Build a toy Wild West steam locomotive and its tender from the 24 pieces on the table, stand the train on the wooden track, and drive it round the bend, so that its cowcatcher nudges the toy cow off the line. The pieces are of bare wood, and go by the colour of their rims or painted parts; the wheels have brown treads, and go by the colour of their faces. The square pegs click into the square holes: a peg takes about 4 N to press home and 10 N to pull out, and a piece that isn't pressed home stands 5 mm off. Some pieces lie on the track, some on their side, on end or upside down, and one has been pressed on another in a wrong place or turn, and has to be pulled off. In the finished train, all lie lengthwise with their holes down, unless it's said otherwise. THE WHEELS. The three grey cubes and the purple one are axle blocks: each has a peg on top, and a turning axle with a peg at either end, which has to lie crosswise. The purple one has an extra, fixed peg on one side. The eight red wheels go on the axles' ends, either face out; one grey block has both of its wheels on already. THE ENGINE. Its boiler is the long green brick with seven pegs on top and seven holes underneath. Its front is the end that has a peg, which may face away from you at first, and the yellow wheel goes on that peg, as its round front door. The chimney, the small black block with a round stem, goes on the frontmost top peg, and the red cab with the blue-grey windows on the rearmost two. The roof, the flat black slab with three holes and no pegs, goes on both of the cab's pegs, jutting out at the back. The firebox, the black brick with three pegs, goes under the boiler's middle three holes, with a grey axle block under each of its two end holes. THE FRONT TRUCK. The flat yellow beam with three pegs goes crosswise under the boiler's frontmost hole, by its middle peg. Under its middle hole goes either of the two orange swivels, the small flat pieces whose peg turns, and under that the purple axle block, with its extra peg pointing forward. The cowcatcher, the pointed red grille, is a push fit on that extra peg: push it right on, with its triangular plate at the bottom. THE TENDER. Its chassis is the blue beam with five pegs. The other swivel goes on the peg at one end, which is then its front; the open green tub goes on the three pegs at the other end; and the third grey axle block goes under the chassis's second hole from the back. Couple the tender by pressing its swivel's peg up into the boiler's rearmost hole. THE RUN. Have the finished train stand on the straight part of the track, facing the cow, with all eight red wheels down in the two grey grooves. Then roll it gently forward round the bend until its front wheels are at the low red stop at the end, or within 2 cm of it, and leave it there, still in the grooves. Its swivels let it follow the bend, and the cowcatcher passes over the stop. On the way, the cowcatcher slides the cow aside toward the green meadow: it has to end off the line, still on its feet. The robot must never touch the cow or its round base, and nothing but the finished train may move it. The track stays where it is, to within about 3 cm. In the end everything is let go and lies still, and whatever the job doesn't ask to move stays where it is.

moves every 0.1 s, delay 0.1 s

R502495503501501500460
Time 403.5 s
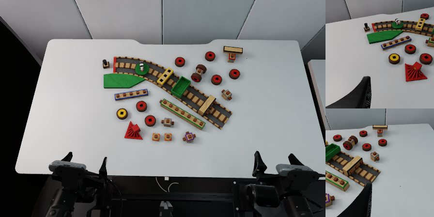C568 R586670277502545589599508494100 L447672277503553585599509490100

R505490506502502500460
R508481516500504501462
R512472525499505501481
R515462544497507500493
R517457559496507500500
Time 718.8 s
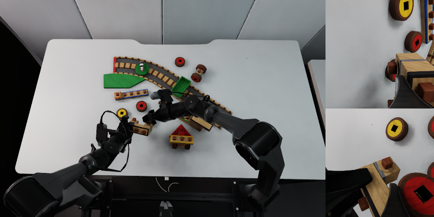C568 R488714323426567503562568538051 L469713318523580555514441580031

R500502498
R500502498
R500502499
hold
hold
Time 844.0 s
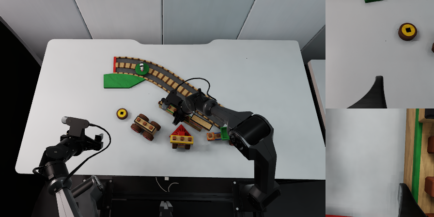C568 R519737337477597511556504583031 L438700302508582556599500485074

hold
R501496499499500499490
R502492497
R503476497
R504461497499501499490
R478446495
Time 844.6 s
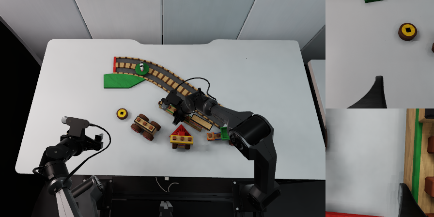C568 R520734336479597508556505583031 L438700302508583556599500485074

R452439494501500500490
R431442483
R425448473
R425458463501502501490
R427462459501503503490
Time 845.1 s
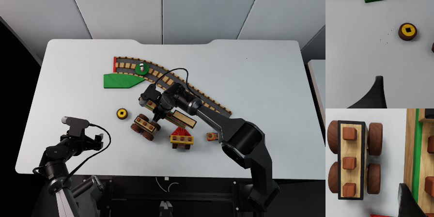C568 R492713330478597509554504584031 L438700302508583556599500485074

R452485471501503502490
R477507484
R498516496
R505513504
R504503505
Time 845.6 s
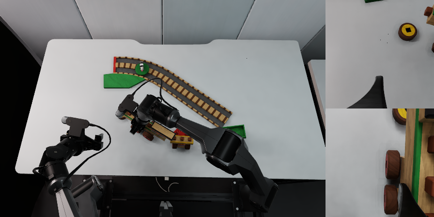C568 R479715320478597509555505583031 L438700302508583556599500485074

R501496506
R501493506
R501493506
R501493506
R501493506
R501494505
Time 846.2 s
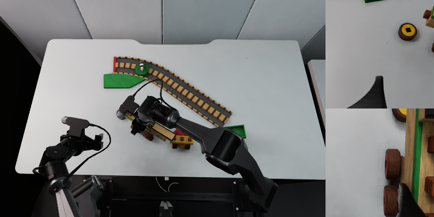C568 R479715321478597510556505583031 L438700302508583556599500485074

R501494503
R500494502
R500495500
R500497500
hold
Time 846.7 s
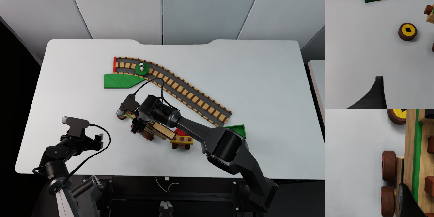C568 R479714322477597511556504583031 L438700302508583556599500485074

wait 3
R502501501499500499490
R503502502499501498490
R503502502
R502502502
R502503501
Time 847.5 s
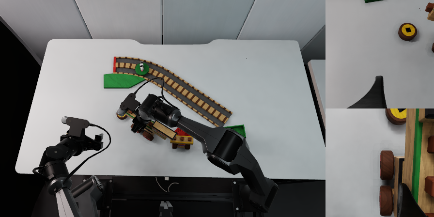C568 R480713322477597511557504582031 L438700302508583556599500485074

R502504500
R501504500
R501504500
R501504499
R501504500
R500503500
hold
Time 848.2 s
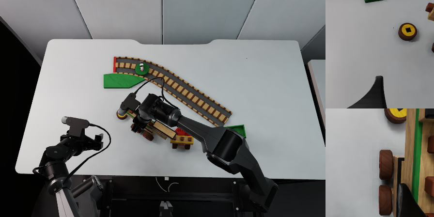C568 R480714323478597510557504582031 L438700302508583556599500485074

hold
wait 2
R498500498501499500490
R496501497502498501490
R497502497
R497503498
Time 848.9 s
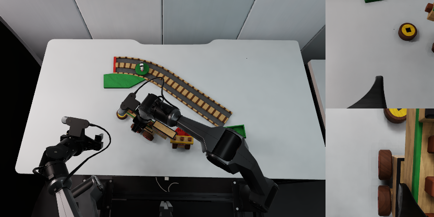C568 R480714323478597511557503582031 L438700302508583556599500485074

R497502497
R497501497
R498501497
R498501497
R498501497
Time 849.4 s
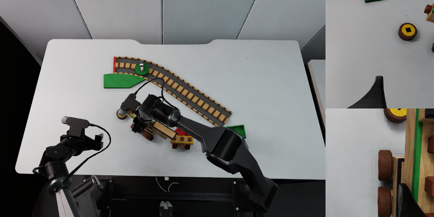C568 R480715323478597511557503582031 L438700302508583556599500485074

R497500498
R498501498
R499501498
R499502498
R499502498
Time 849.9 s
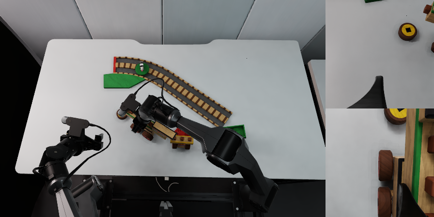C568 R480715323477597512556503582031 L438700302508583556599500485074

R498503498
R498504498
R498504498
R498504498
R498503498
R498504499
R498504499
R498503498
R499503498
R500503498
R500503498
R500503499
R500503499
R500503499
R500503499
R500503499
R500502499
R501502499
R501502499
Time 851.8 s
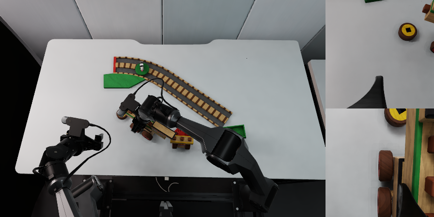C568 R479715323477596513556503583031 L438700302508583556599500485074

R501502499
R501502499
R502496499
R502490500
R501487500
R501483500500499500490
R501483501
R502484504
R501484505501501501490
